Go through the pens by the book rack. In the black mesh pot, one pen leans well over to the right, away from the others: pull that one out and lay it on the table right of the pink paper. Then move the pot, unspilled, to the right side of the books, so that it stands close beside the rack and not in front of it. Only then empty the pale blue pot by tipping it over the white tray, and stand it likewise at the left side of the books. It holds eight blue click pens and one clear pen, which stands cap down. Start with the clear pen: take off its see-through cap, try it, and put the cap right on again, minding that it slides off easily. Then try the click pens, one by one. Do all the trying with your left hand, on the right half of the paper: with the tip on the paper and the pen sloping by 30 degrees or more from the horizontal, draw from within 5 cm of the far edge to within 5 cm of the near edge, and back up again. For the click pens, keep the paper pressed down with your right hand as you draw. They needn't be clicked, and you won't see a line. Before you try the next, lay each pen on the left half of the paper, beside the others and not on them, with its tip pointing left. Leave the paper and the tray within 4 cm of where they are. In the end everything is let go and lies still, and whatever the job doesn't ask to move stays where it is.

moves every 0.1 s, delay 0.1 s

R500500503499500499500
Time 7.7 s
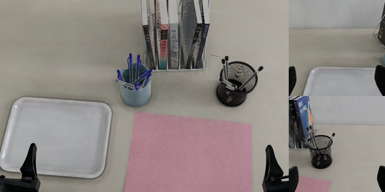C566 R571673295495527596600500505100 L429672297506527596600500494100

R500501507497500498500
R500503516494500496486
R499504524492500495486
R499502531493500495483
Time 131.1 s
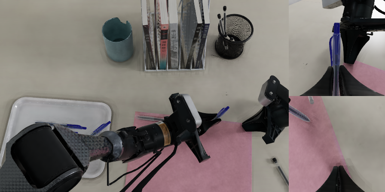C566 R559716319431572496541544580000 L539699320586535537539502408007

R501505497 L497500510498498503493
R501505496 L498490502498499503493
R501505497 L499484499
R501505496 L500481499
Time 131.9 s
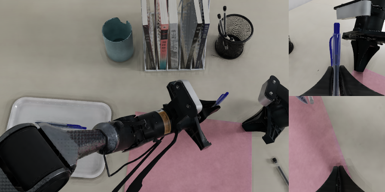C566 R559716319431572496541544580000 L538693324584537540542502409007

R501505497 L500502498
R501505497 L500502498
R501505497
R501505497
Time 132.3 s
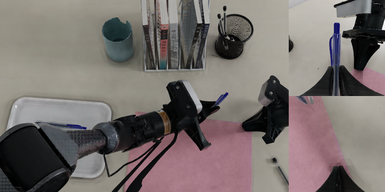C566 R559716319431572496541544580000 L538694324584538539542501409007

R501505497
R501505497
R501505497
R501505497
R501505497
R501505497 L498501500501500502494
R501505497 L497502499502500505493
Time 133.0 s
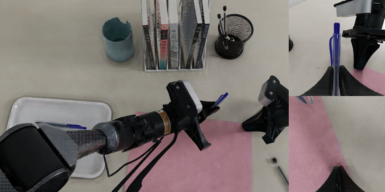C566 R559716319431572496541544580000 L538694324583539539542501409007

R501505497 L493504499504500511494
R501505497 L489507499505499517493
R501505497 L487509497506500521493
R501505497 L486509496505500523493
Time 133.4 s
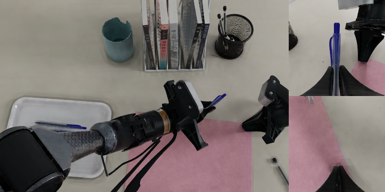C566 R559716319431572496541544580000 L535695324578547541542510410007

R501505497 L485510496504501523494
R501505497 L484510496503501524494
R501505497 L483510496502503524493
R501505497 L483511495501504524493
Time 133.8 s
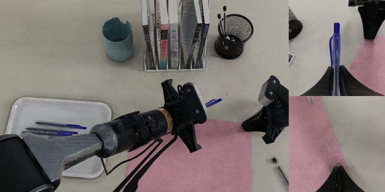C566 R559716319431572496541544580000 L530697324564564544536526410007

R501505497 L483512494498504524494
R501505497 L483513494497505524494
R501505497 L482513493495507525493
R501505497 L481513493493507524493
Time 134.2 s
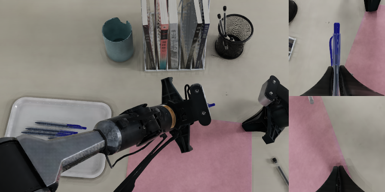C566 R559716319431572496541544580000 L524699324547578541524534409007

R501505497 L481515492491507523493
R501505497 L480518492489507523494
R501505497 L479518492487508522493
R501505497 L479517491486509521494
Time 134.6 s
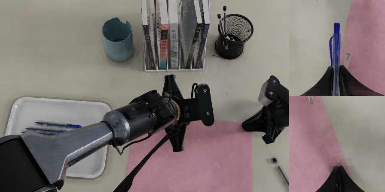C566 R559716319431572496541544580000 L519701322529590532508531405007

R501505497 L478517492484509519494
R501505497 L479516491483509518493
R501505496 L480518491482509516493
R501505497 L482519491482509515494
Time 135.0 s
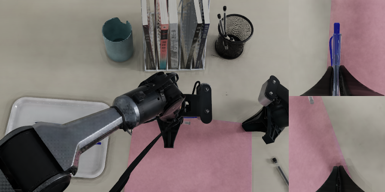C566 R559716319431572496541544580000 L514703322514597518496519402007

R501505497 L487525492486507510494
R501505497 L491530493490504507494
R501505497 L495530494494502504494
R501505497 L498527496496501502494
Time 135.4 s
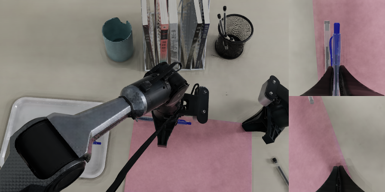C566 R559716319431572496541544580000 L509710320502600504487504401007

R501505497 L499521497
R501505497 L499517497
R501505497 L499514496
R501505497 L498511496
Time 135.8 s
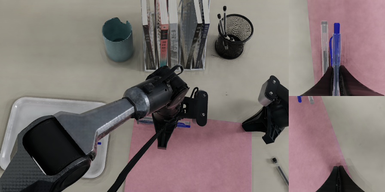C566 R559716319431572496541544580000 L509714320501600503486503401007

R501505497 L498510496497500500514
R501505497 L498510496497500500510
R501505497 L498509496498501501506
R501505496 L498508496
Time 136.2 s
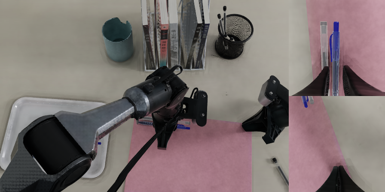C566 R559716319431572496541544580000 L510714320502600502486502401017

R501505497 L499505497
R501505497 L499505497
R501505497 L498498498
R501505497 L498488499500499500500
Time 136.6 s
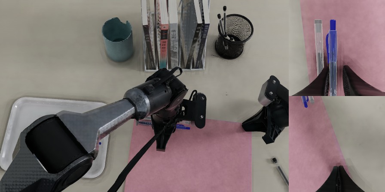C566 R559716319431572496541544580000 L509716320501600501486501401017

R501505497 L488478498499495501504
R501505497 L479469496499491501500
R501505497 L467469495499486502511
R501505497 L460473494499482502509
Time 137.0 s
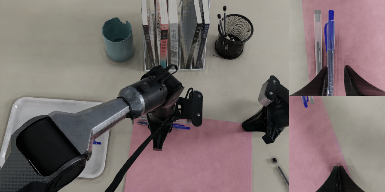C566 R559716319431572496541544580000 L505712319500600500490500400023

R501505496 L464479495499484502505
R501505497 L463480495499483502510
R501505497 L462479495500482501509
R501505496 L466481495500484501500
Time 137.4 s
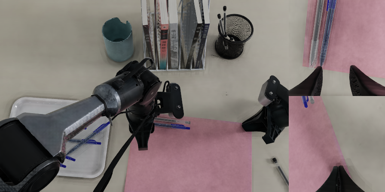C566 R559716319431572496541544580000 L493706317498600499509499400036

R501505497 L465481495501483501509
R501505497 L463481494501481501509
R501505497 L469483495501484501500
R501505497 L468483497502483500509
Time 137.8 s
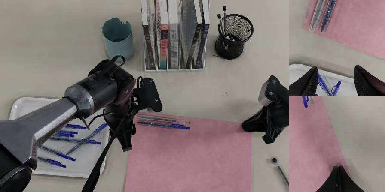C566 R559716319431572496541544580000 L481702315498600498527499404046

R501505497 L468483496502483500509
R501505497 L470484497502484500505
R501505497 L474485498502486500509
R501505496 L478487498502488500508
